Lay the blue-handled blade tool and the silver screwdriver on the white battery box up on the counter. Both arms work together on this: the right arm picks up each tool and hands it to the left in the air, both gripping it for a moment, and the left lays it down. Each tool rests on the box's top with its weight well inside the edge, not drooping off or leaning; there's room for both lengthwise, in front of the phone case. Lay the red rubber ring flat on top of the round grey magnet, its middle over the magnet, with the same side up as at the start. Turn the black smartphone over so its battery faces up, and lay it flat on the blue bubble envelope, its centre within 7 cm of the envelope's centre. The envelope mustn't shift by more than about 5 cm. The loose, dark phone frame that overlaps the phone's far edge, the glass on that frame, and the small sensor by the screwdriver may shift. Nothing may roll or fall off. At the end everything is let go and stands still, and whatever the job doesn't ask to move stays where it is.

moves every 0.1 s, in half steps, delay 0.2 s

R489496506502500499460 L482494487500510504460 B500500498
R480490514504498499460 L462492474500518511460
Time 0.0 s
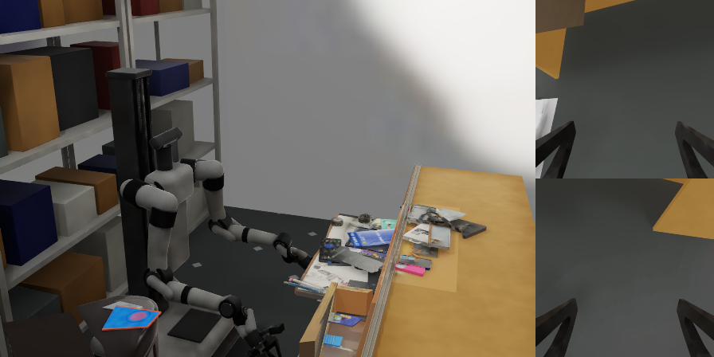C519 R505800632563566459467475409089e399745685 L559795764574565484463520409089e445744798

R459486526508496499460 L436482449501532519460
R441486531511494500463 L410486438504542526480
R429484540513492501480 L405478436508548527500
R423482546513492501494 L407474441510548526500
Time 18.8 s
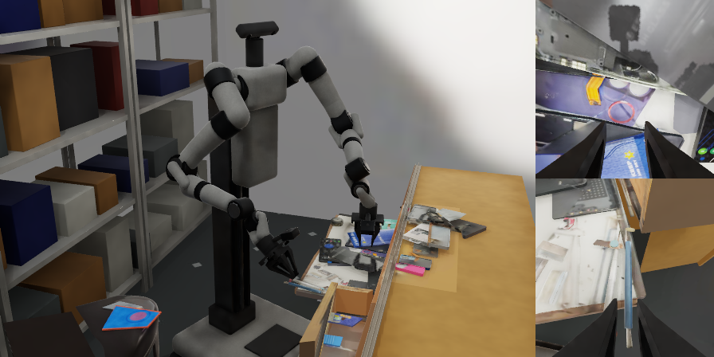C519 R517702610566565462451500413017e426645685 L577703663500600497401501517034e563618735

hold
R508510494 L503506500503508500500
R514520488 L504512502506514501500
R511520488 L501516502504510502500
R508514491 L502516499503506500500
R505512496 L496516501
R500510497 L493512501
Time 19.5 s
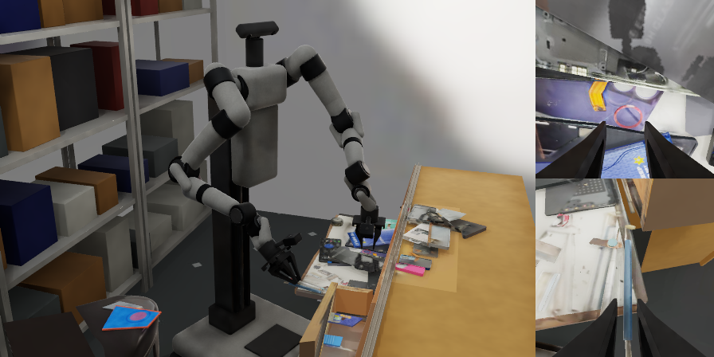C519 R519706609567565463451500413017e428645684 L578706663502600499403502524034e563617733

R500506497 L493508498
R502504499 L494508499
L494504502
L493504504
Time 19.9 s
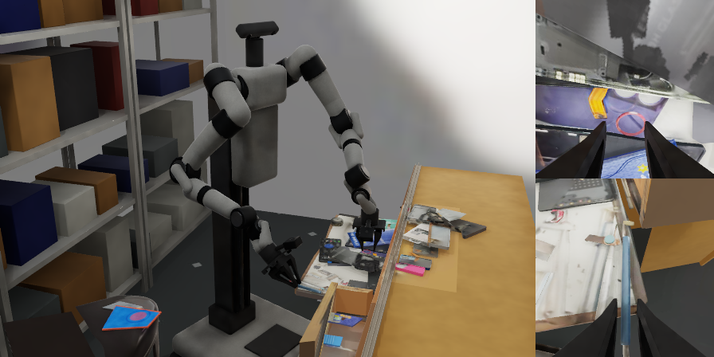C519 R519708608566565462451500413017e429646683 L579708662503600500403503525034e562617731

L493502504
L494502502
L495502504
L494502502
L494502502
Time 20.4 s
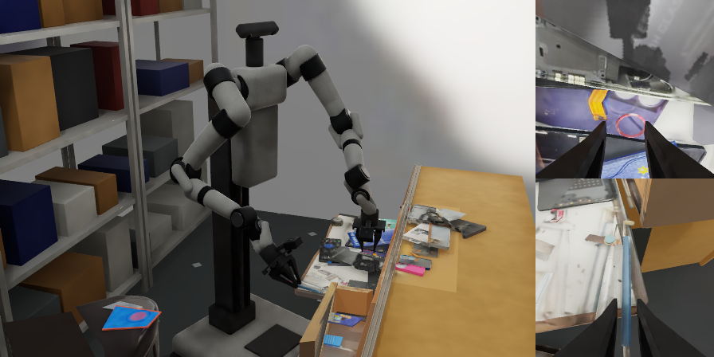C519 R519708608566565462451500413017e429646683 L578708663502600500403502525034e562617731

hold
hold
hold
hold
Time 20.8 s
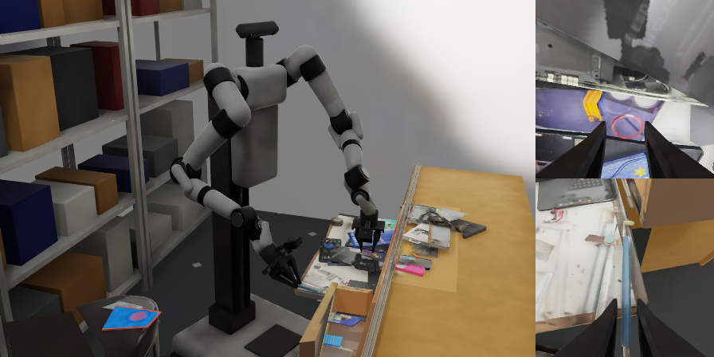C519 R519708608566565462451500413017e429646683 L578708663501600500403501525034e562617731

L500502500
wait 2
R500498500499500498483 L500500500500500500488
R500498500499500498483 L500500500500500500488
R498500501500500500494 L500500500500500500493
R498500501500500500494
R498500501500500500494
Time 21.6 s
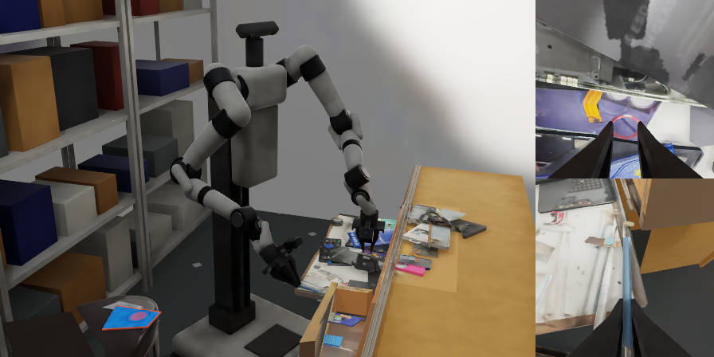C519 R520708608567564462451499413007e429646683 L578708663501600500403501525021e562617731

hold
R500496500 L503478497
R500494500 L506456495
R500490500 L501432502
R500486500 L506418510
R502478499 L495442544502502499500
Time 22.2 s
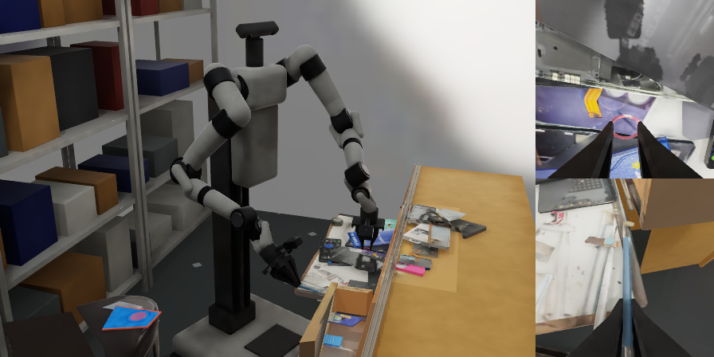C519 R520708608567564462451499413007e429646684 L577702662500600499403500525021e564615734

R499472496 L486466574502504499500
R501460494 L476484606
R501450494 L470492624504502499500
R514432504499486498494 L466494630e513486612
